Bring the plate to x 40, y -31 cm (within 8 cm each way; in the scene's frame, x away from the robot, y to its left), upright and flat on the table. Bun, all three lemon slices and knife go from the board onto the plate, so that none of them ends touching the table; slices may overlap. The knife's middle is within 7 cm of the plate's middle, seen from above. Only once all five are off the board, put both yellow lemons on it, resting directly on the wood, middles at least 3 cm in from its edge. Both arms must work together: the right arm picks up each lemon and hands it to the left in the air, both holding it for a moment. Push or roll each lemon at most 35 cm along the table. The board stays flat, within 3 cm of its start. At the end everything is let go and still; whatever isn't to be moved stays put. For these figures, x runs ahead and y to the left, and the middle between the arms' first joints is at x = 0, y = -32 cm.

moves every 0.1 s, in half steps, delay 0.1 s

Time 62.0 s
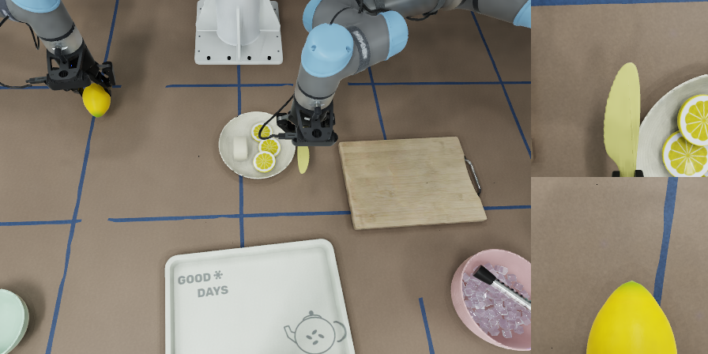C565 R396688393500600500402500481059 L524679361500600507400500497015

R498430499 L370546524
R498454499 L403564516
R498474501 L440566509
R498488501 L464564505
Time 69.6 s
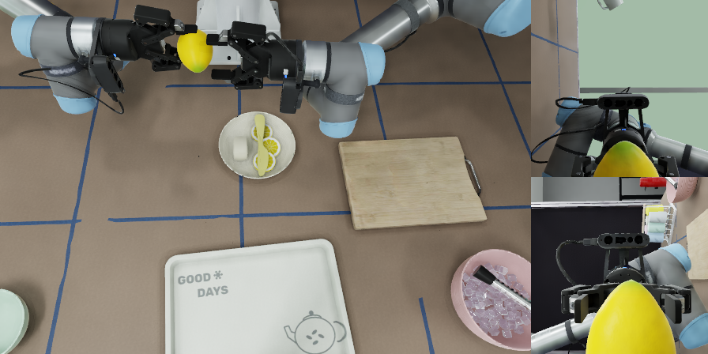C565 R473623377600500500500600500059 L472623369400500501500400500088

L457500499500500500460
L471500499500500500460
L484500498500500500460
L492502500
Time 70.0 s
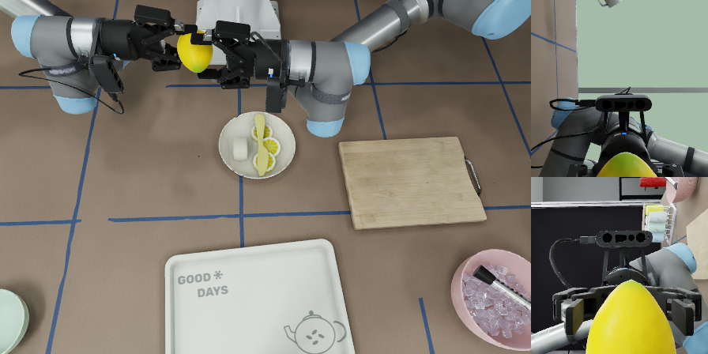C565 R473623377600500500500600500059 L467623369400500501500400500072

L496502499500500500460
L498500499500500500460
L498500499500500500460
L498500499500500500460
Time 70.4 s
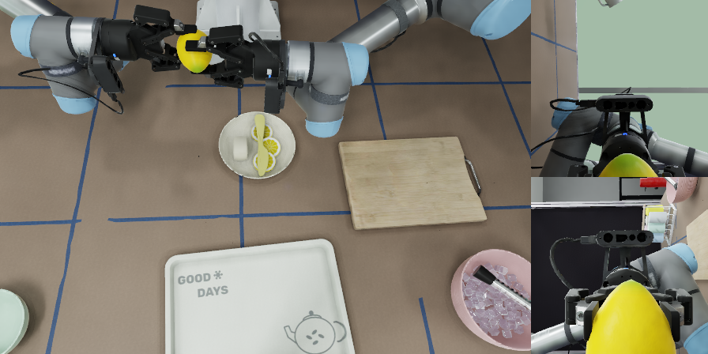C565 R473623377600500499500600500059 L466624368400500501500400500058

L498500499500500500460
hold
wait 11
R500500500500500500529
R500500500500500500529
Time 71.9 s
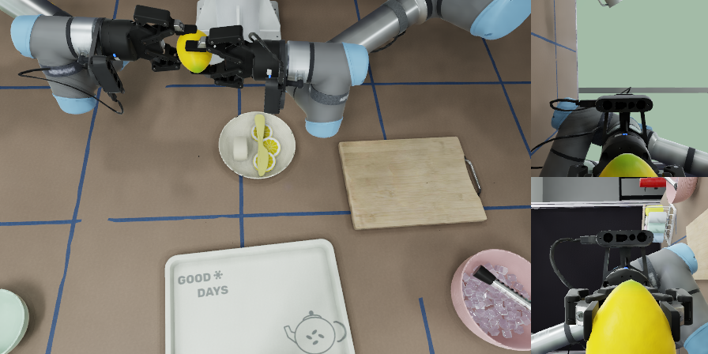C565 R473623377600500499500600500059 L466624368400500501500400500058

R500500500500500500529
R500500500500500500529
R500500500500500500524
R500500500500500500509
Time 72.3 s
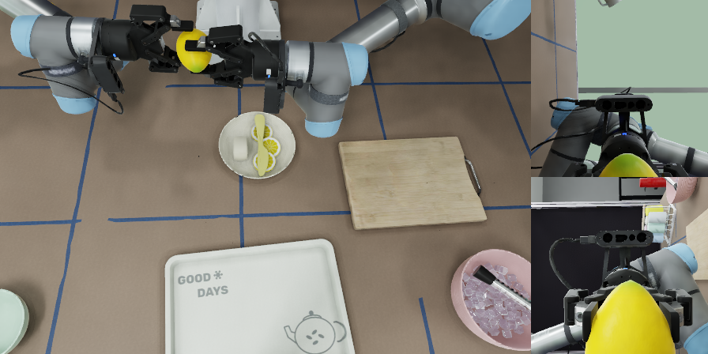C565 R473624377600500499500600500083 L466624369400500501500400500058

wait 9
R484500500 L516498500
R469500500 L531498500
R429502502 L569502497499500496490
R397502506499500504500 L605504492500500494490
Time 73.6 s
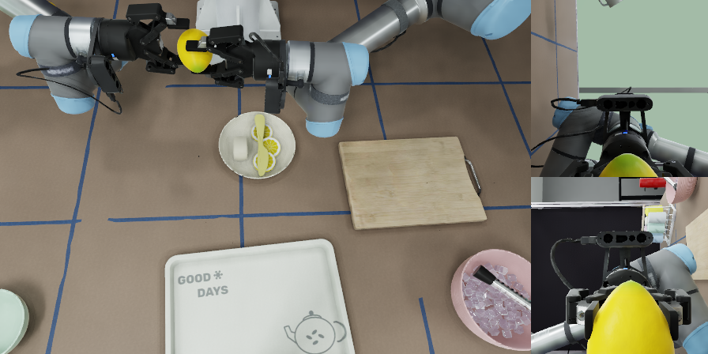C565 R471624377600500499500600500087 L467624369400500501500400500058

R365514533501498519500 L645516482501500482490
R342526558502498533500 L677528471502498469490
R336544592505496553500 L695544458502498453490
R335556618505494567500 L708554448502496443490
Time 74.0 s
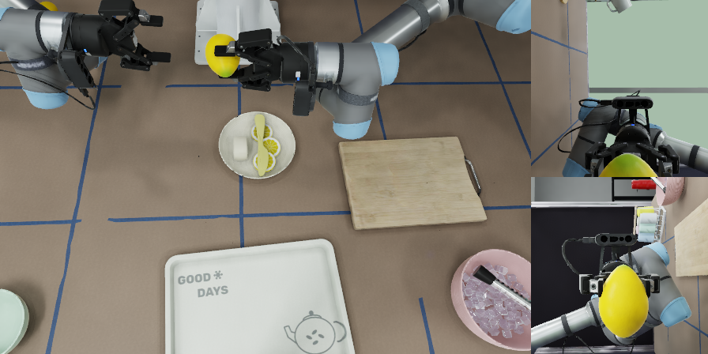C565 R457625380600507500493600500087 L483626367400507501493400500058

R336564637507492578500 L713562442503496435490
R339570650507492584500 L716564440504496431490
R340570657508490589500 L716566438504496429490
R339572659507490591500 L718566439505496427490
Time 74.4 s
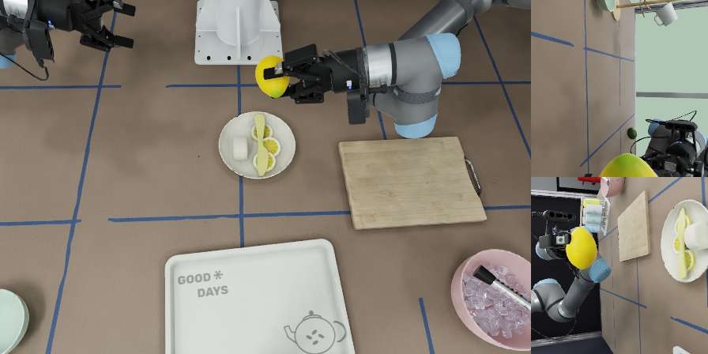C565 R437633395593536503464593502087 L507633360405532499468405499058

R337570658507490591500 L719566437505496427490
R337570658507490591500 L719566437505496427490
R335570658507490593500 L719566437505496427490
R335570658507490593500 L718564439505496427490
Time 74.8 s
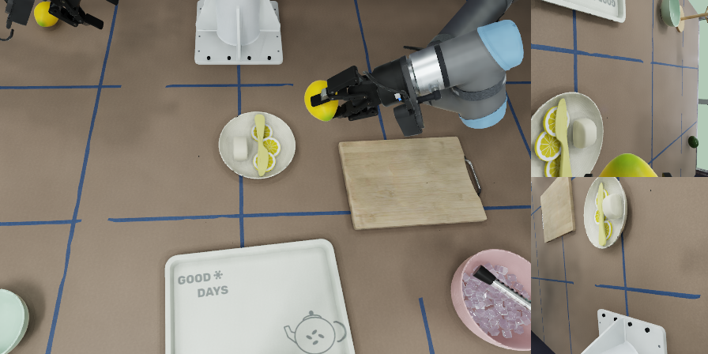C565 R418642414573568507432573503087 L533642352420560498440420497058

R334568655507490593500 L720564439505496427490
R332568655507490593500 L720564441505496427490
R332566653507488593500 L722564442505498427490
R333566651506488590500 L722564442505498427490
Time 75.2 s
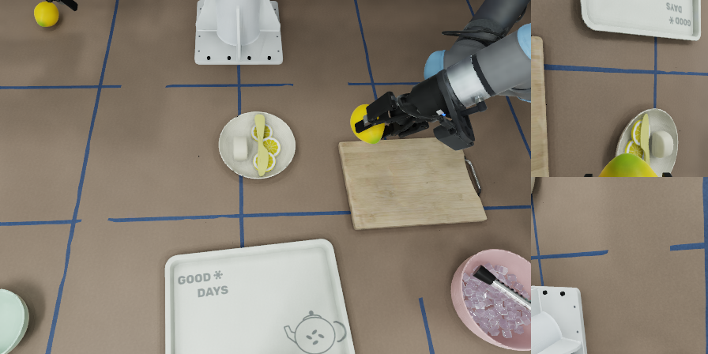C565 R396652436537592513407537503087 L562651343445584498417445494058

R335564651506488590500 L722564442505498427490
R335564649504488590500 L724564442505496427490
R335562649504488590500 L716572447504496429490
R335562649504488590500 L711580451504496431490
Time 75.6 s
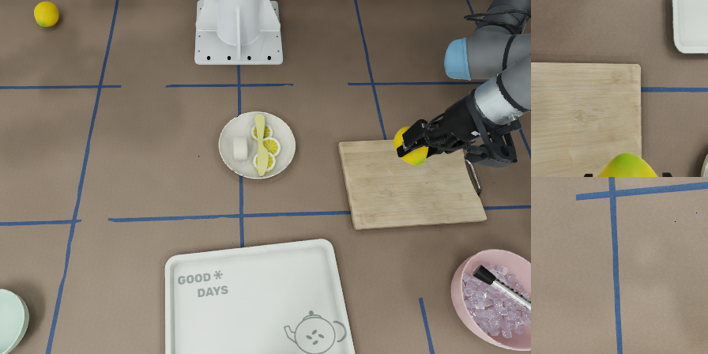C565 R379660453504598517400504500087 L585658336469595499405469493058

R348556638504490582500 L680604468504498443490
R362550627505492576500 L653628482504498453490
R391538602503494559500 L612636498502500469490
R413530579503496546500 L578640512501500480490
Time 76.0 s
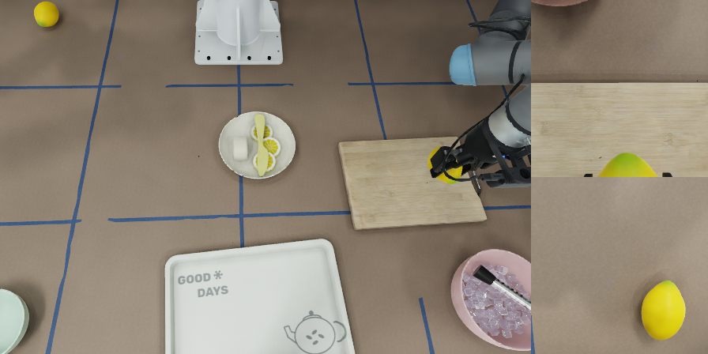C565 R360667470470593519405470495087 L607670331493600500401493491058

R445518552502496532500 L550620513501500490490
R467512533501498519500 L530598512
R483506518501498511500 L516574508
R491504510 L509558506
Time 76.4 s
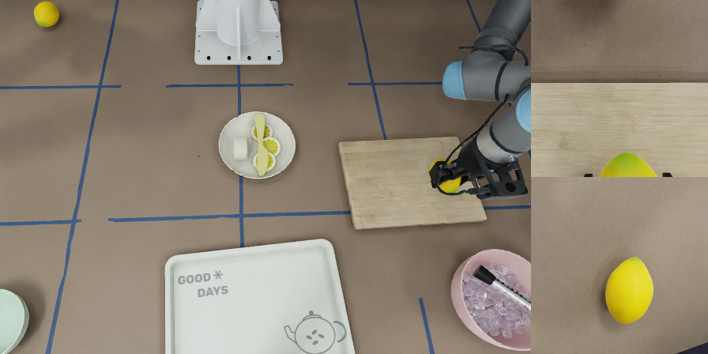C565 R352670477455587519411456493087 L614684332500600500400500491058

R497502505 L505540505
R497502503 L503526503
L501514502
L499506502
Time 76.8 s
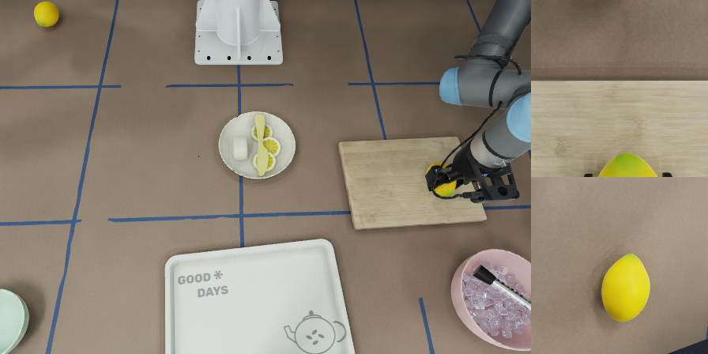C565 R351670478454587519411454493087 L615690333500600500400500491058

hold
hold
hold
R495512497493504494500 L500502500500500500530
R487526493487508488500 L500502500500500500530
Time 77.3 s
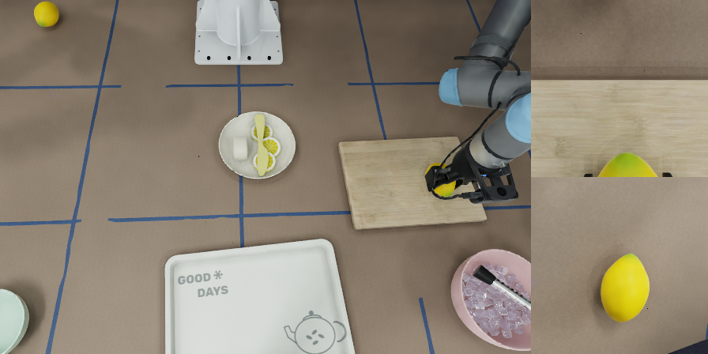C565 R351670478454587519411454493087 L615690333500600500400500491058

R474554481472516474500 L500502500500500500530
R460578471460520465500 L500500500500500500530
R456596472461520465500 L500482500500500500523
R455604476466518471500 L500464500500500500507
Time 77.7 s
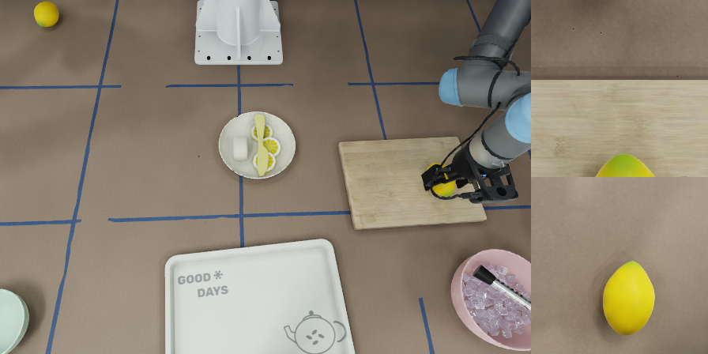C565 R349676477462592512408461501087 L615690333500600500400500491084

R461600484478512480500 L498426499504500501500
R468594490487508488500 L498392499506500500500
R475580493493504494500 L489362501516500500500
R480570499 L479342501527500501500
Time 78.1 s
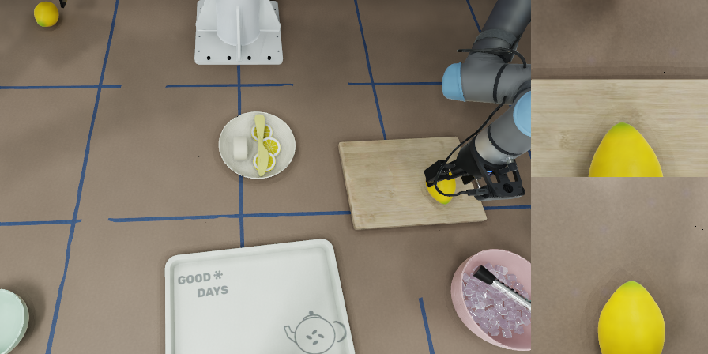C565 R343689475472596504405472511087 L615682333500600502400500491088

R488550499499500498460 L477356500527500501500
R492532498499500498460 L477376500526500503500
R496518499500500500460 L485414500518500503500
R499510498 L490446499512500501500
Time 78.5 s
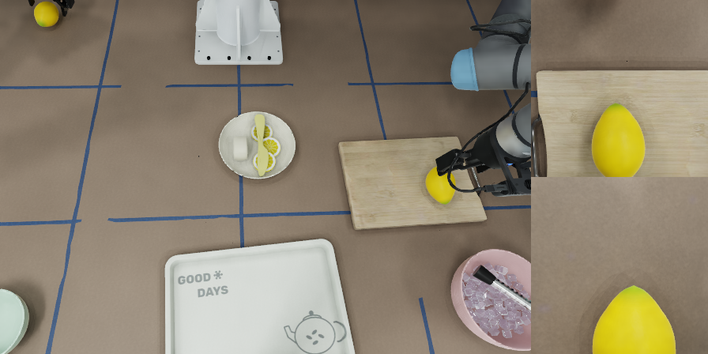C565 R341694475473596503405472511080 L612667333500599512400501491088

R501486498500500500460 L494470500
R501466498500500500460 L498484499
R501430498500500500460 L498490499
R501398498498500499460 L501494498
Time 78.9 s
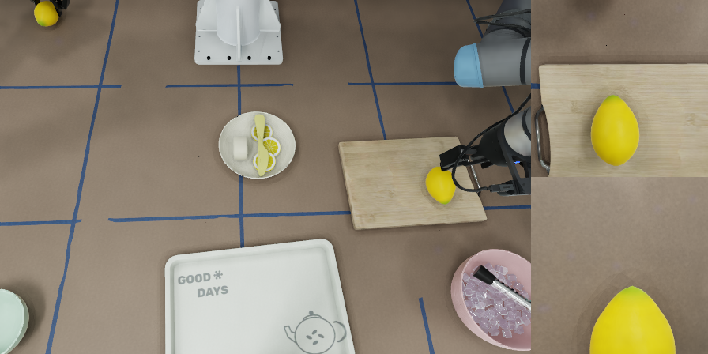C565 R341694475472596504405472511054 L611662333500599516400501491088

R501396498498500499460 L501494498
R501402496 L501496498
R503430497 L501496498
R503456497 L501496498
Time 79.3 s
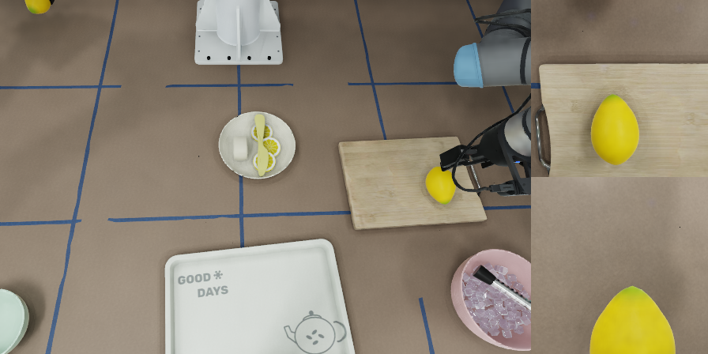C565 R341682475472596503405472511054 L611662333500599516400501492088

R503476497 L501496498
R503488497 L501496498
R501494496
R501496496
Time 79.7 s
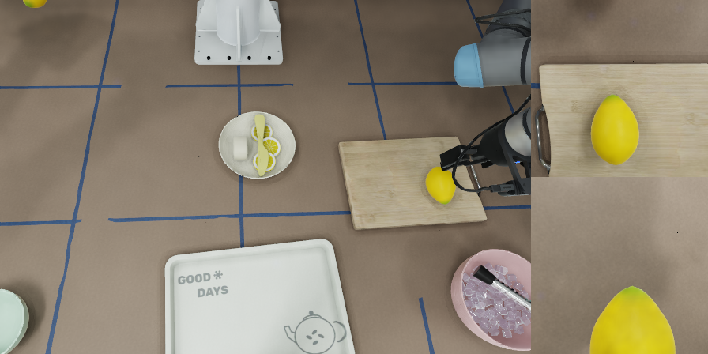C565 R341678475473596503405472511054 L611662333500599516400501491088

hold
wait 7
R514498493501500496490 L486496507498500506500
R529494485501500490490 L470492511497500512500
R563488463499500479490 L432480522495498526500
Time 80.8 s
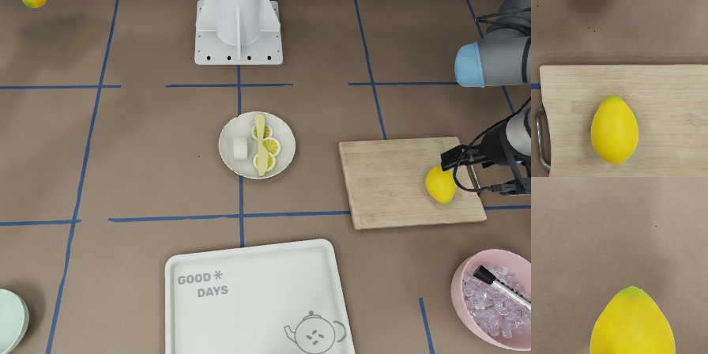C565 R342678474473596503404473511054 L610661333499599516400500491088

R593480444498500468490 L401472530496498538500
R632472421497498456490 L358460544495498552500
R659464403497498448490 L327450552494498564500
R679456390497498439490 L314444557493498568500
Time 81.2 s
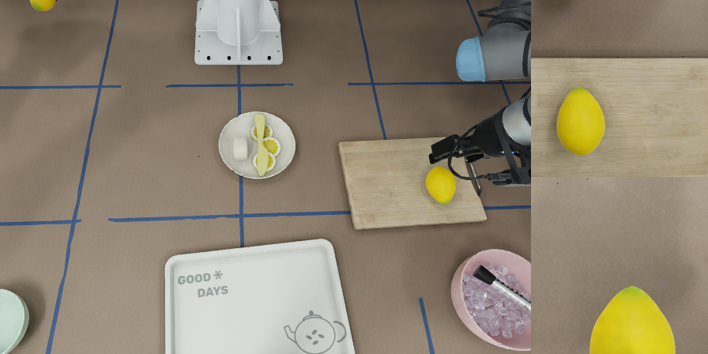C565 R352676468485599502402484511054 L600658336485598513401486491088

R690452380496498435490 L310442562492500570500
R694446373495498433490 L319442562495500567500
R696442367493498430490 L329446561496500565500
R696438365492496428490 L336448559496500563500
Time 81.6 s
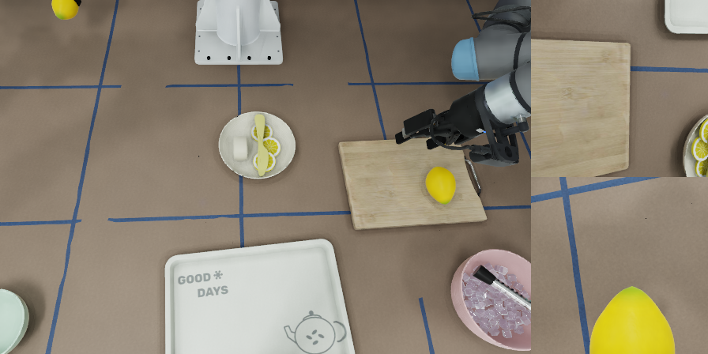C565 R374671455510599502401510510054 L577651342457590509410458491088

R697434363492496428490 L338450557495500561500
R695430361492496426490 L330446559494500564500
R693426360492496426490 L321442561495500569500
R692422358493496424490 L308438564494498573500
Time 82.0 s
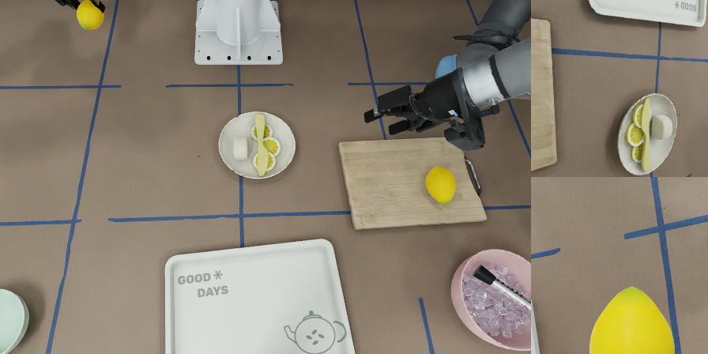C565 R397664440538592500408538510054 L557645348436576507423436492088

R690418357491494423490 L299434568494498577500
R686414356491494423490 L292430568493498581500
R684410356491494423490 L288428569493498583500
R680406355491494423490 L286426568493498583500
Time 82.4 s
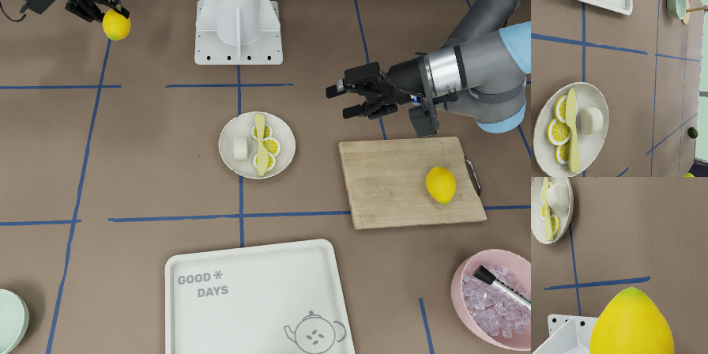C565 R420655423565576498424565508054 L533638355416553504446416495088

R676404354493496424490 L286426568493498583500
R672400355493496422490 L303432565493498577500
R668398354493496422490 L321438559494498571500
R666396353493496422490 L359450548496498557500
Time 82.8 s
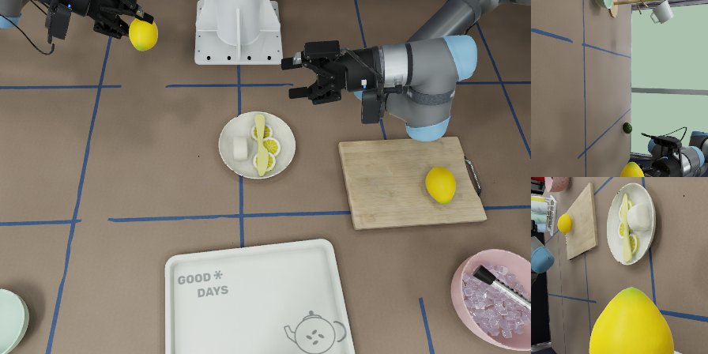C565 R441644406586552498449586505054 L508629363403523502477403498088

R662394352493496422490 L391462538497500543500
R647398363494496428490 L429476525499500529500
R634404374495496433490 L457486516500500516500
R605420399495496447490 L477494509500500508500
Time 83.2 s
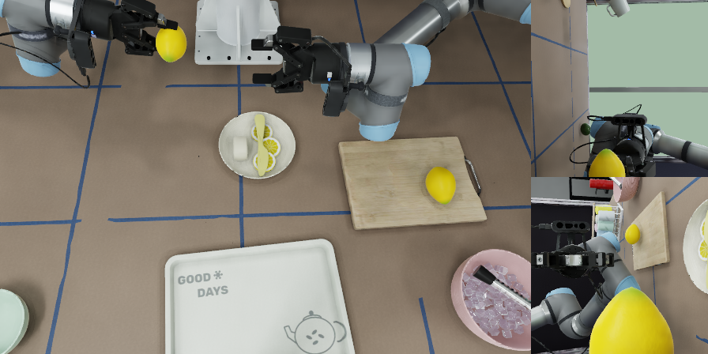C565 R460632389598522498478598502054 L493624367400503501497400500088

R582438422496496458490 L488498505
R552458450497498472490 L493500502
R533474469498498483490 L496500501
R517484482498500491490
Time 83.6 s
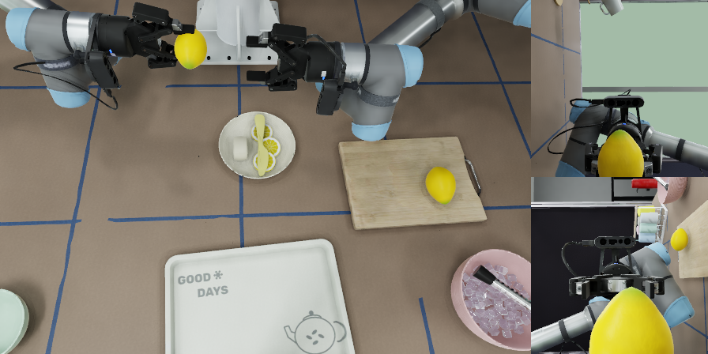C565 R471624379600503499497600501054 L491623368400500501500400500088

R509492490
R503496495
R503496497
R503498497
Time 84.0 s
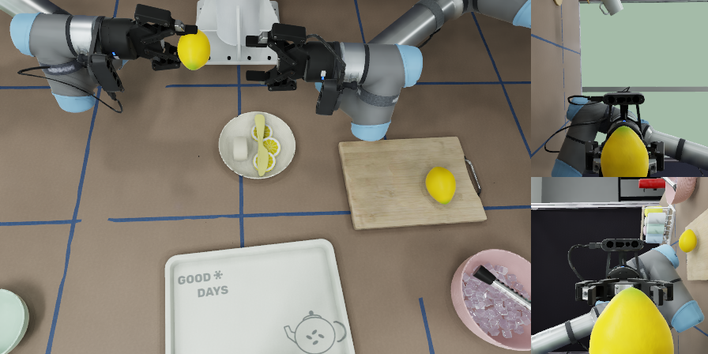C565 R473623377600500499500600500054 L491623368400500501500400500088

R502498499
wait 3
L487500501
L473500501
L440500501
L411500502
L394500502
L388500502
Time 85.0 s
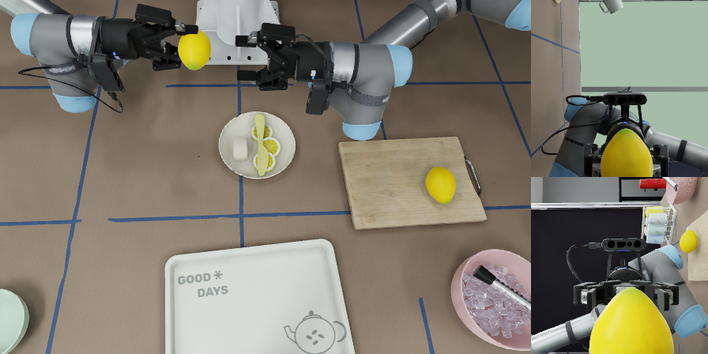C565 R473623377600500499500600500054 L485623368400500501500400500088

L399500501
L411500500
L426500499
L438500500
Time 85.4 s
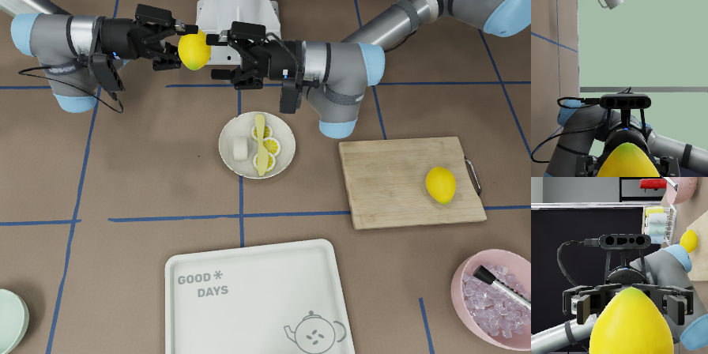C565 R473623377600500499500600500054 L473623369400500501500400500088

L456500501500500500460
L473500501500500500460
L485500500500500500460
L492500500
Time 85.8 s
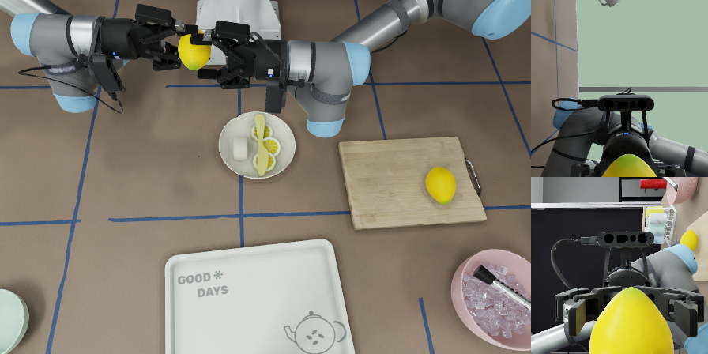C565 R473623377600500499500600500054 L467623369400500501500400500080

L496500499500500500460
L500502500500500500460
L500500500500500500460
L500500500500500500460
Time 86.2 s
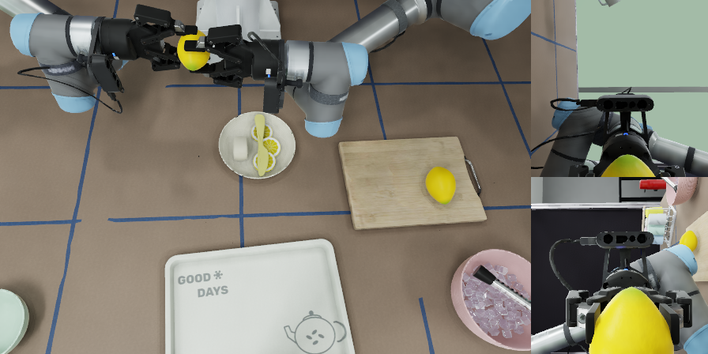C565 R473623377600500499500600500054 L466623369400500501500400500055

L502500501500500500460
hold
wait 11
R502498501500498500533
R502498501500498500533
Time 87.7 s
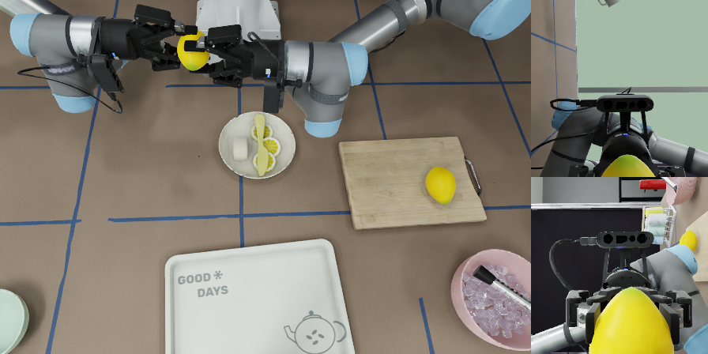C565 R473623377600500499500600500054 L466623368400500501500400500055

R502498501500498500533
R502498501501500498533
R500500500501500498528
R498502499500500500513
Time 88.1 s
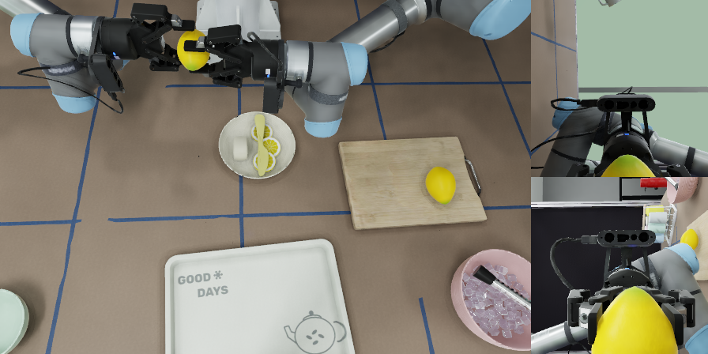C565 R473623377600500499500600500087 L466623369400500501500400500055

hold
hold
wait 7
R485500500 L515500500
R473498499 L531500500
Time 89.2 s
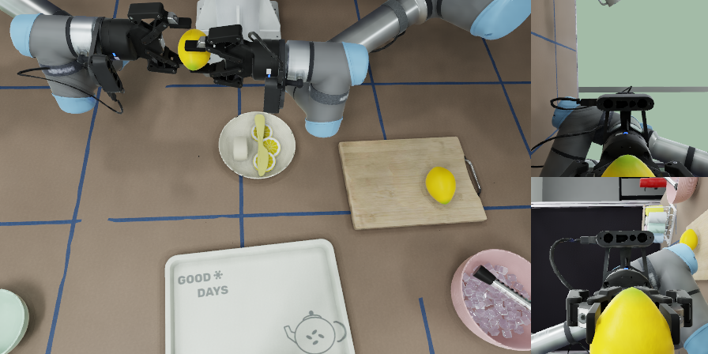C565 R473623377600500499500600500087 L466623369400500501500400500055

R440498501 L569506495501500496490
R413498502 L604510490500500492490
R373498502 L643526475501498473490
R342500503 L674542460500498459490
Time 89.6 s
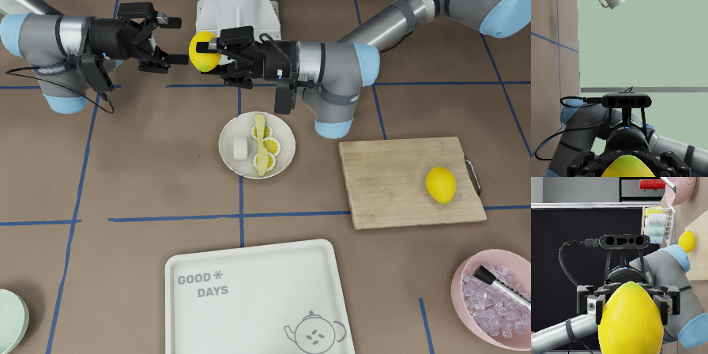C565 R467623377600500499500600500087 L473624368400501501499400500055

R320500503 L690560444503496439490
R307500502 L699572432503496426490
R318498502 L703580425505496417490
R332498504 L704584421504496412490
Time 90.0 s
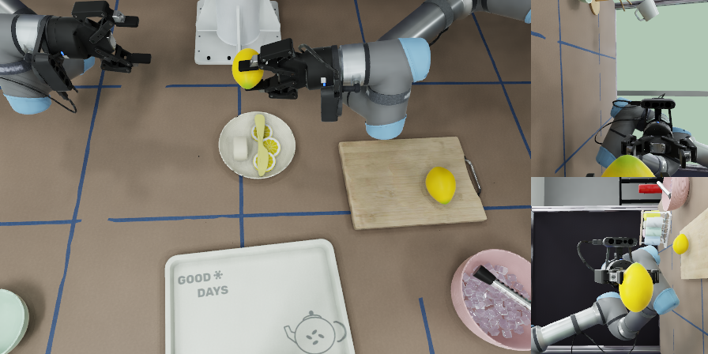C565 R446623377600500499500600500087 L495630362403524500476403499055

R367500503 L707586419505496408490
R396500502 L707586417505496408490
R434500501 L705584419507496411490
R460500502 L702582422506496413490
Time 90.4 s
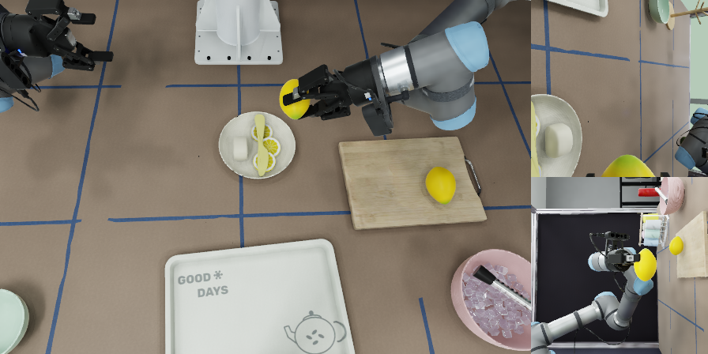C565 R429623377600500499500600500087 L519641351419558498442419498055

R479502501 L700580424506496415490
R489502501 L697578425506496415490
R496502501 L701580426506496413490
L705580425507496411490
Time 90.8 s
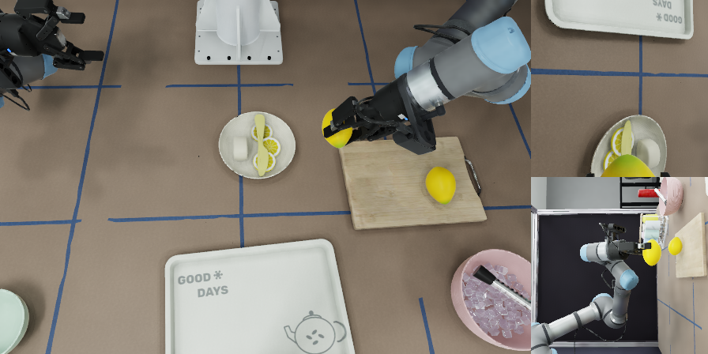C565 R426623377600500499500600500087 L542651341445583498417445495055

L705590427506496413490
L704596431506496413490
L676618451505498427490
L653638467503498439490
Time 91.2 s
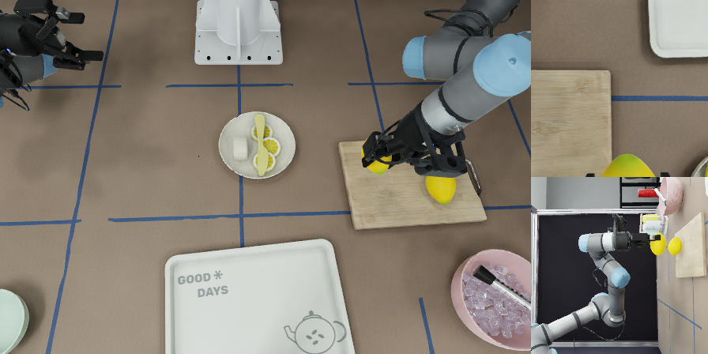C565 R425623377600500499500600500087 L569663331482598499402482492055

L614646490502498459490
L579648508503500474490
L548626513502500486490
L529604514502500492490
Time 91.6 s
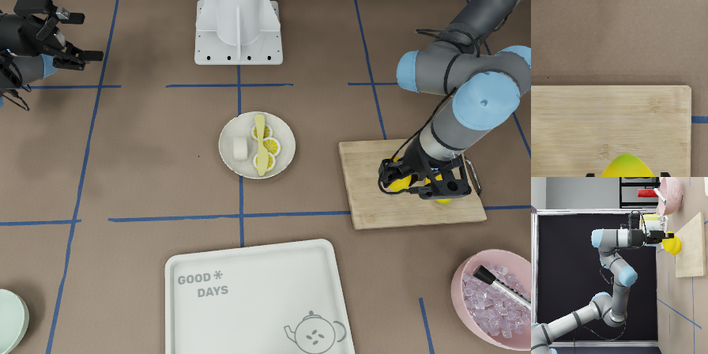C565 R425623377600500499500600500087 L583680329498600500400498491055

L516580510
L506562508
L503544505
L501528504
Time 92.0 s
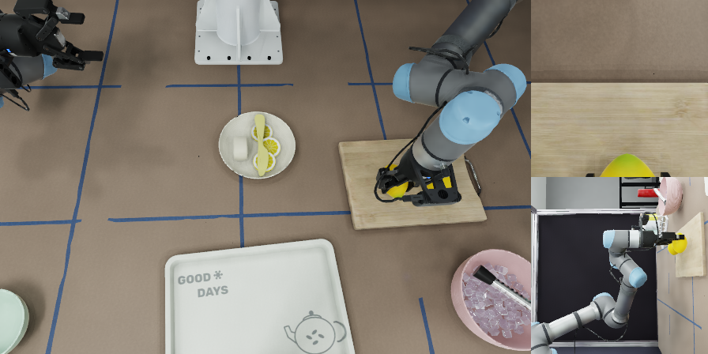C565 R425623377600500499500600500087 L585688330500600500400500491055

L499516504
L497510503
L497506503
L498504501
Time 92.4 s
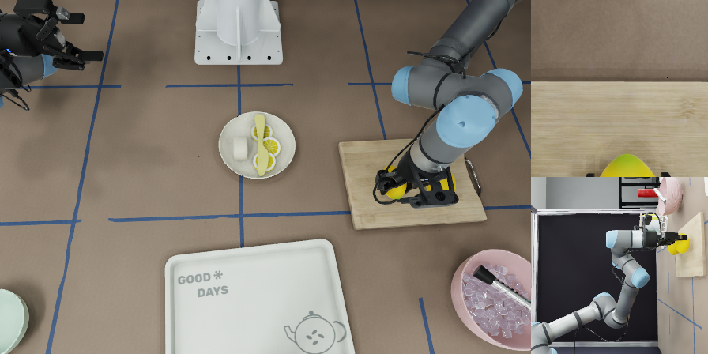C565 R425623377600500499500600500087 L585691330500600500400500491055

L498504501
L498504501
L498504501
L498502501
L496502501
L498502501
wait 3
L498500501500500500533
L498500501500500500533
L498500501500500500533
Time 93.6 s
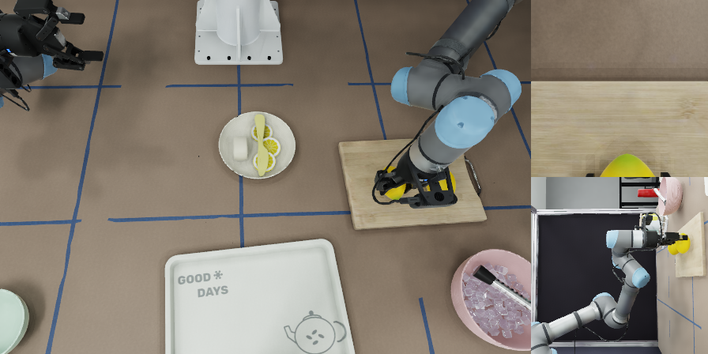C565 R425623377600500499500600500087 L585691330500600500400500491055

L499500502500500500533
L500500500500500500526
L500500500500500500509
hold
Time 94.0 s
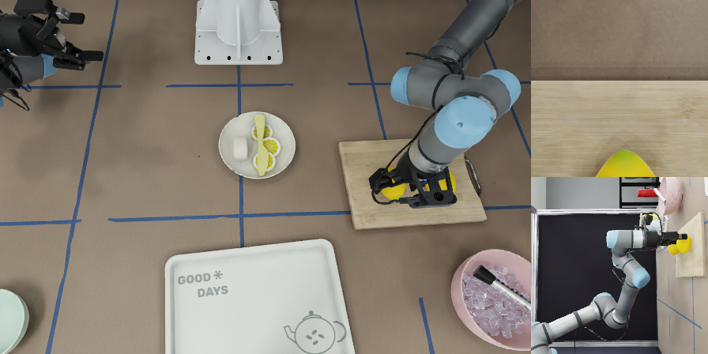C565 R425623377600500499500600500087 L585691330500600500400500491088

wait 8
L500482500
L500464500
L498424501502500501500
L496390499506500502500
L489362501516500500500
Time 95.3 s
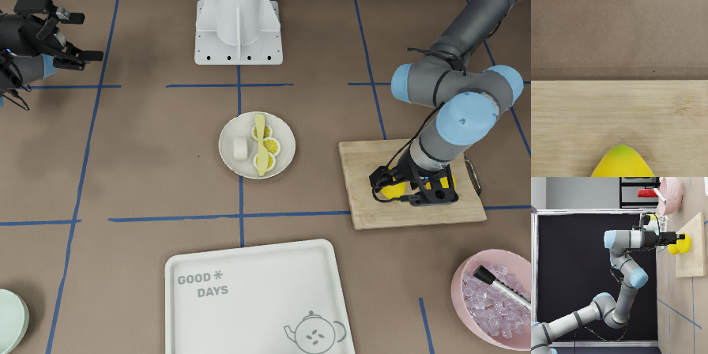C565 R425623377600500499500600500087 L584687330500600501400500491088

L481344501527500501500
L477358500529500501500
L479378501526500503500
L485416500518500503500
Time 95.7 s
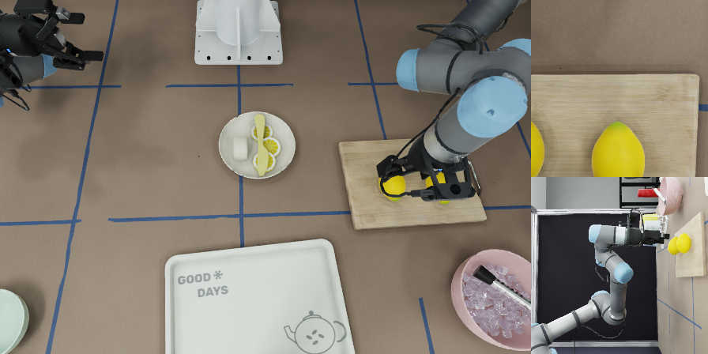C565 R425623377600500499500600500087 L582669331500599511400501492088

L492446500512498501500
L496470501506498502500
L498484499
L500490500
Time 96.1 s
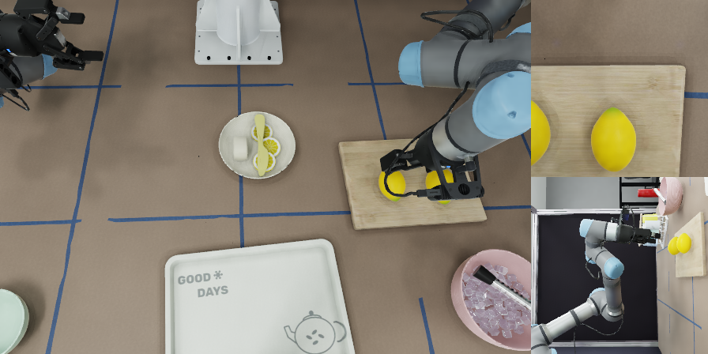C565 R425623377600500499500600500087 L581663331499599516400501491088

L501494498
L501496498
hold
hold
